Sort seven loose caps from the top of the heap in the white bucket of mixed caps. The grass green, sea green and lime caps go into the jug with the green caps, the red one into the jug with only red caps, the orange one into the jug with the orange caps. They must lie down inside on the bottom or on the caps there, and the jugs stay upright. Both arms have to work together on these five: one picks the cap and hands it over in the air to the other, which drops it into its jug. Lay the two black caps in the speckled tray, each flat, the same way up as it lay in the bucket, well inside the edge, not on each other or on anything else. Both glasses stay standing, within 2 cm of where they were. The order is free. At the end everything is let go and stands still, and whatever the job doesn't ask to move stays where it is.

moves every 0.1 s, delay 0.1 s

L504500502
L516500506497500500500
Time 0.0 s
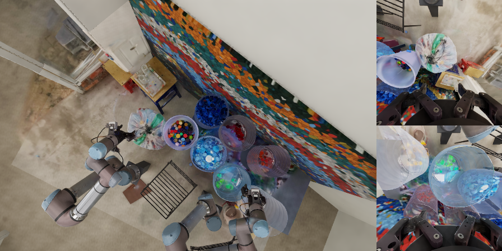C585 R601787171520588543410499543088 L398783267520587545409499542087

L534502512494501501500
L556503519490501502500
L579508524486502503500
L601515528483502505500
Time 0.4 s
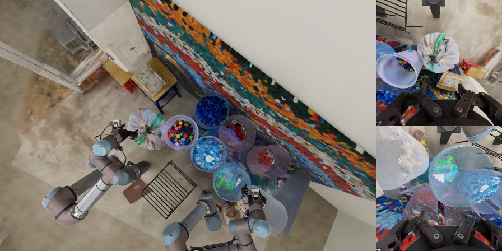C585 R601787171520588543410499543088 L405783270520589541410500543087

L620525529480502506500
L597522522484501505500
L607531519483501506500
L614541515483501507500
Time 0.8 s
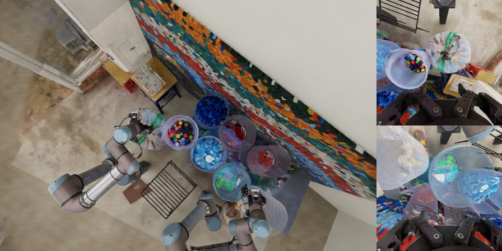C585 R601787171520588543410499543088 L429788277516595528410503544087

L626552511482500509500
L601544507486500508500
L602551502486500509500
L598555498487500509500
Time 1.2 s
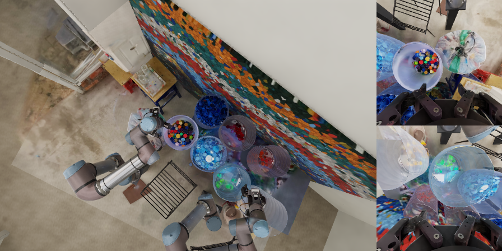C585 R601787171520588543410499543088 L456798280510598514410503544087

L595559494487499509500
L586556492489499508500
L566546492491499507500
L544531494494500504500
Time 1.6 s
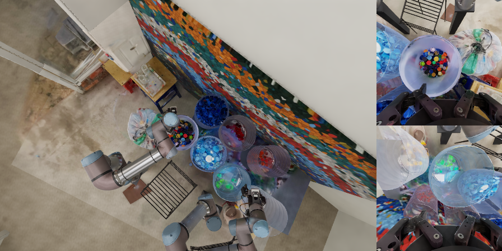C585 R601787171520588543410499543088 L478811279503600504410501543087

L526519496497500503500
L514510498
L507504499
L504502499
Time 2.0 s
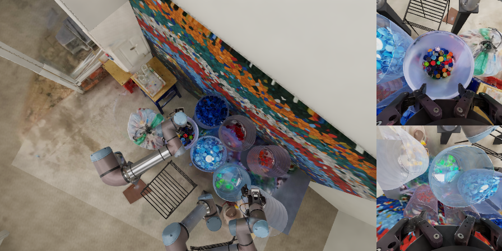C585 R601787171520588543410499543088 L486817278500600500410500543087

hold
hold
hold
hold
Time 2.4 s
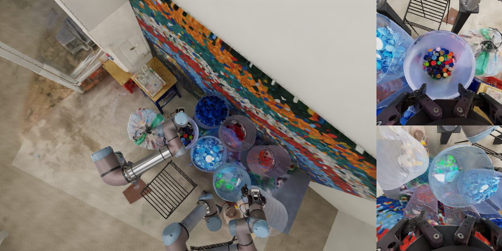C585 R601787171520588543410499543088 L487817278499600500410499543087

hold
hold
R496501504501498500464 L498504498500496500474
R491501508501496501464 L498510495500492500474
R486502512502494501464 L497515492500488500474
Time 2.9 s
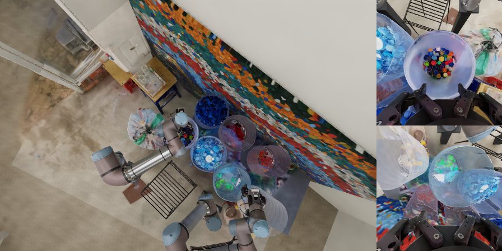C585 R601787171519588543410499543088 L487818278499600500409499542087

R483502514503492501490 L497518490500485499490
R482503515503492502478 L497519489500483499483
R481503515503491502492 L497520488500482499500
R481503516503491502500 L497520488500481500500
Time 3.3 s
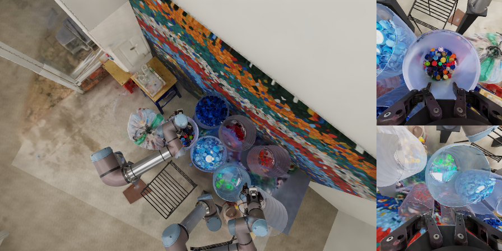C585 R598787174517588545408498538052 L486821276499600500406499533061

R481503516503491501500 L497520488500480500500
R481504516503491501500 L497520488500479500500
R481504516503491502500 L496521488500479500500
R481504516503492502500 L496520489500479500500
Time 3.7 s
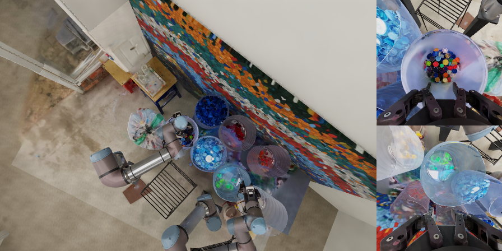C585 R593787178512587549405496531052 L486826273499600500402499518061

R481503516503492502500 L496521489500478500500
R481503516503492502500 L497521488500478499500
R481503516503492501500 L497521488500478499500
R481503516503491501500 L497521488500477499500
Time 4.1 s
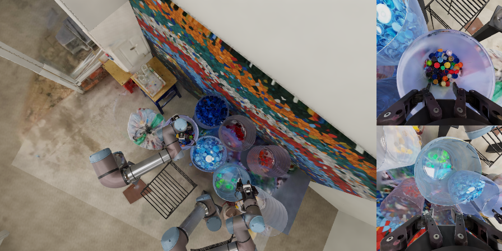C585 R589788182508585551403494525052 L485831271499600500400499500061

R481503516503491501500 L497521488500477500500
R481503516503491501500 L497521489500477500500
R481504516503491502500 L497521489500477500500
R481504516504491502500 L497521489500477500500
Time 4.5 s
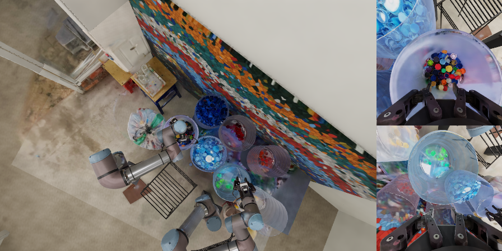C585 R584789186503584554402492517052 L484837267500600500402500478061

R481504516503491502500 L497520489500477500500
R481503516503491502500 L497521489500477500500
R481503516503491502500 L496521489500477500500
R481503516503492501500 L497521489500477500500
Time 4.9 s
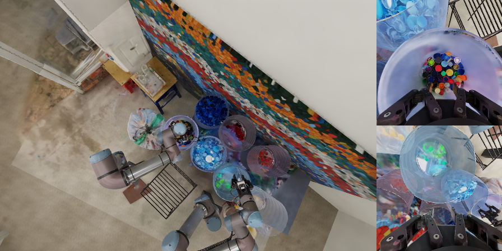C585 R579789189497583556401490509052 L484842265499600500408499460061

R481503516503492501500 L497521489500477499500
R481503517503492501500 L497521489500477499500
R481503516503491502500 L497521490500478499500
R481503516503491502500 L497521490500479500500
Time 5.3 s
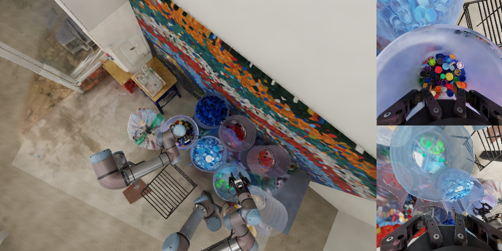C585 R575790193493581558401489502052 L483847263500600500418500443061

R482503515503492502500 L497520491500480500500
R483503514503493501500 L497519491500482500500
R485503512503493501500 L497517492500484500500
R487503511503494501500 L498517493500486500500
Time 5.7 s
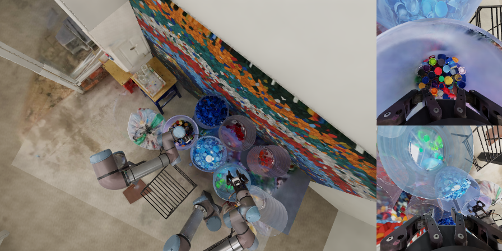C585 R570791197487580559401488495052 L483852260500600500428500430061

R488502510502494501500 L498515494500487500500
R489502509502495501500 L498514495500489500500
R490502509502495501500 L498513496500490500500
R491502508501496501500 L498512496500491500500
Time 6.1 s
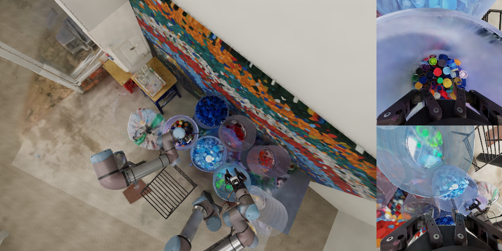C585 R567791199484578560401488490052 L482855259500600500437500423061

R491502507501496501500 L499511497500492500500
R493502506501497501500 L499509497500493500500
R493501505501497501500 L499509498500494500500
R494501505 L499508498500494500500
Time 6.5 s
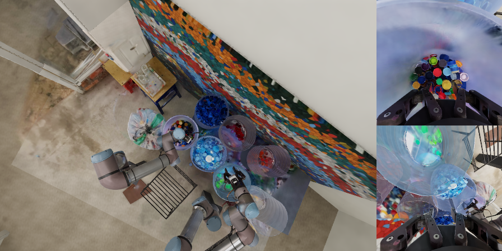C585 R565791201482578560402487487052 L482858258500600500442500418061

R494501505501498500500 L499508498500495500500
R495501505 L499507498500495500500
R495501504501498500500 L499506498500496500500
R496501504 L499506499500496500500
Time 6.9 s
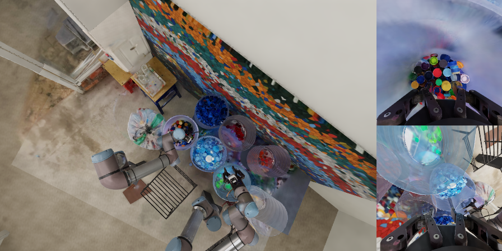C585 R564792202480577561402487485052 L482859258500600500446500416061

R496501503 L499506499500497500500
R496501503501498501500 L499505499500497500500
R496501503 L499505499
R496501503 L499505499500497500500
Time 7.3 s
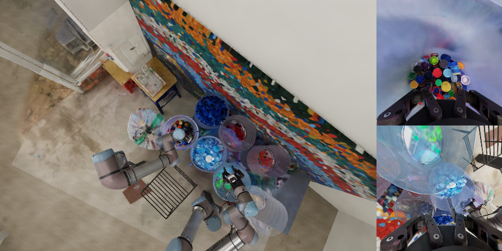C585 R563792203480577561402487484052 L482860258500600500448500414061

R496501503500498501500 L499505499
R497501503 L499505499500497500500
R497501503500498500500 L499505499500497500500
R497501503 L499505499500497500500
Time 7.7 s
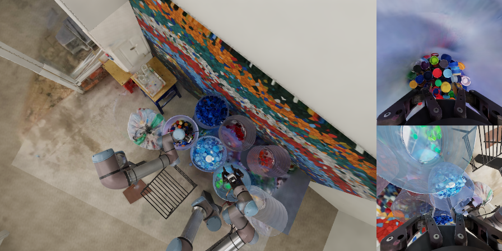C585 R562792203478576561403486482052 L482861257500600501450501413061

R497500503501498500500 L499505499500497500500
R497500503 L499505499
R498500502 L499504499
R498500502 L499503499
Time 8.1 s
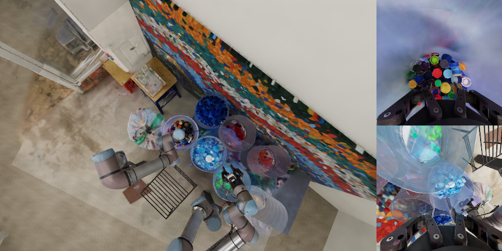C585 R562792204477576561403486481052 L482862257500600501452501412061

L499502499
hold
hold
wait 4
R496501503501498500500 L500505500
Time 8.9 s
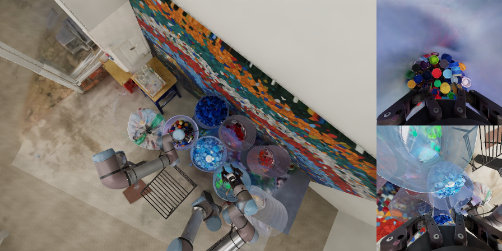C585 R561792204477576561403486480052 L481863257500600501453501412061

R491501507501496501500 L500510500
R487502511502494501500 L499515500
R484502513503492501500 L499519500
R482502515503491501500 L499521500
R482502515503491501500 L499521500
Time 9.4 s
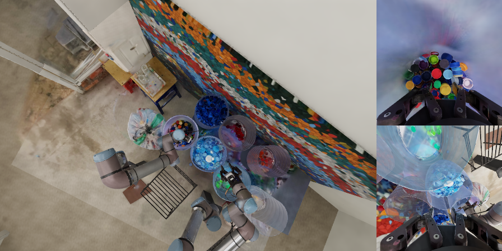C585 R558793207474575561404486476052 L481866257500600501453501412061

R482502515503492501500 L499520500
R482502515503492501500 L499520500
R482502515503492501500 L499517501
R481502515503491501500 L499515501
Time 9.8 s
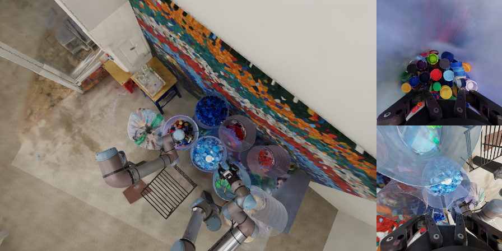C585 R554793210469573561406486469052 L481871257500600501453501412061

R481502515503491501500 L499511502500493500500
R481502515503491501500 L499507503500485500500
R482501515504491501500 L499504502500486500500
R482501515504491501500 L500502502500488500500
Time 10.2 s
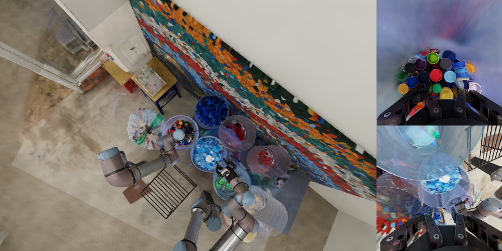C585 R549794214463571560409485462052 L481874257500600501457501410061

R482501516504491501500 L500501501500493500460
R481501516503491502500 L500500501500496500460
R481501516503491502500 L500500501500498500460
R481501516503492502500
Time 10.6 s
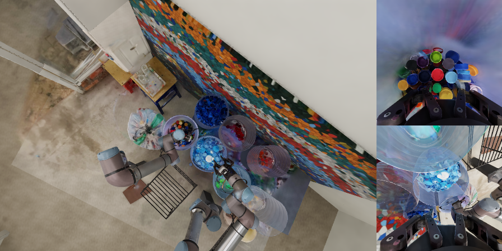C585 R545795217458569559412485455052 L481874257500600501464501407057

R481501516503492501500 L500500501500500500460
R481501516504491501500 L500500501500500500463
R482501515504492501500 L500500501500500500476
R482501515504492501500 L500496500500500500476
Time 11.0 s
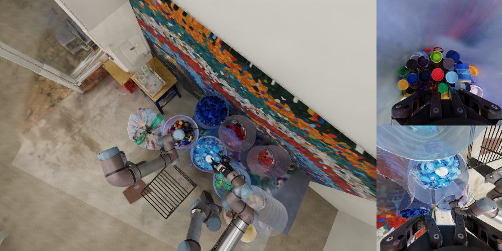C585 R540795221453567558416485448052 L481874257500600501465501406024

R482501515503492501500 L500492500500500500477
R482501516503491501500 L500486500500503500490
R481501516503491501500 L501480500500505500490
R481501516503491501500 L501477500500507500490
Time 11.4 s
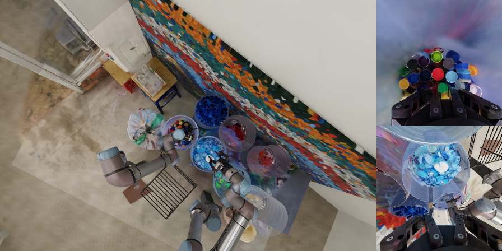C585 R536796225448565556420486442052 L481873257500600500464500407024

R481501516504491501500 L501475500500509500490
R481501516504491501500 L501474500500509500490
R481501516504491501500 L501474500500510500490
R482501515503492501500 L501475500500509500490
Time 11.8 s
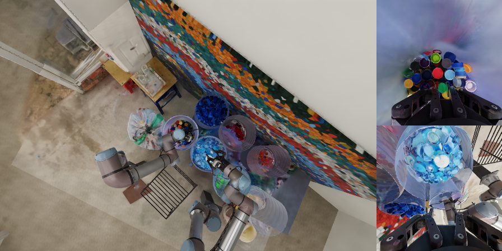C585 R532797228444563554424486437052 L481868258500600500459500409024

R482501515503492501500 L501475500500511500490
R482501515503492501500 L501475500500513500490
R482501516504491501500 L501475500500515500490
R482501516504491501500 L501475501500516500490
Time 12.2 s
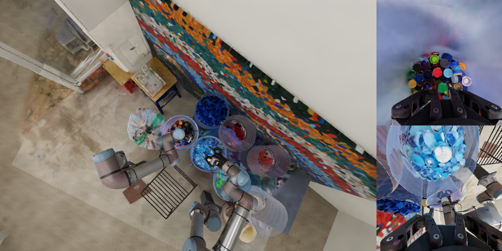C585 R527797232439561551429487431052 L481862258500600500450500413024

R482501516504491501500 L502475501499516498490
R482501516503491501500 L502475501499517495490
R482501515503492501500 L503475500498517493490
R482502515503492501500 L503475500499518491490
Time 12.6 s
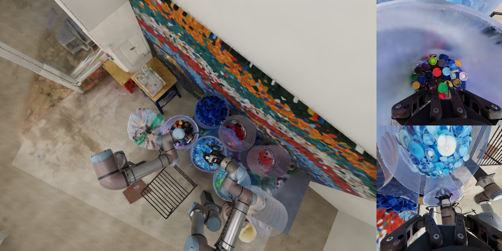C585 R523798235435559548434489426052 L482857258500600500441500419024

R481502515503491502500 L503474500499518490490
R482502515503491502500 L503475500499518489490
R481501516504491502500 L502475500499519488490
R481501516504491501500 L502475500499519488490
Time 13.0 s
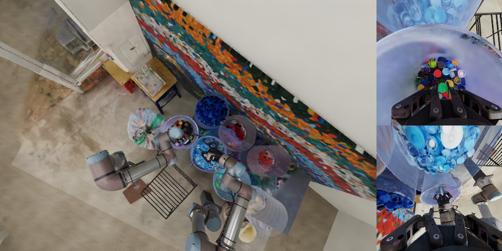C585 R518799239431557545440490420052 L483850258509600498428505430024

R482501516504492501500 L503476500500519487490
R482501516503492501500 L503476500500519487490
R482502516503492501500 L503475500501519486490
R482501515503491501500 L503476500501519486490
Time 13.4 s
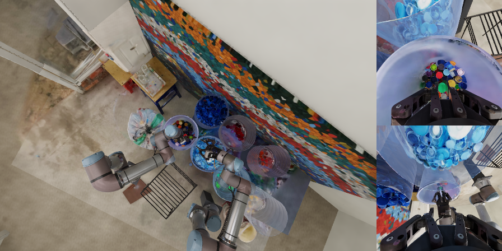C585 R513799243427555541446491416052 L483844259518598495419512442024

R481502515503491501500 L503475500502519486490
R481502515503491502500 L503476500502519485490
R481502515503491502500 L502475500503519485490
R482502515503492502500 L502475500503518485490
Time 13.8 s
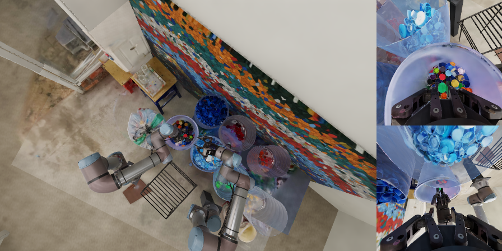C585 R509800246424553537453493412052 L484839259529595493413523456024

R482502515503492501500 L502475500504518484490
R482501515503492501500 L503475500504518484490
R485501513503493501500 L503475500505517484490
R487501511503494501500 L503475500505517484490
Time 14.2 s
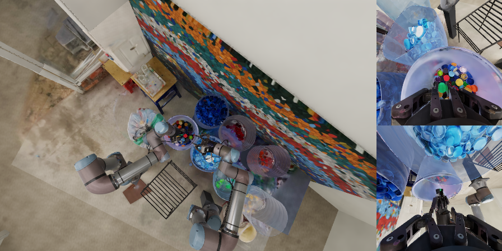C585 R505800250421551533458494409052 L485833259538592491412534468024

R490500509502495501500 L503475500505516484490
R492500507502496501500 L503475500505516484490
R493500506502496500500 L503475500506516483490
R493500506501497500500 L502475500506515484490
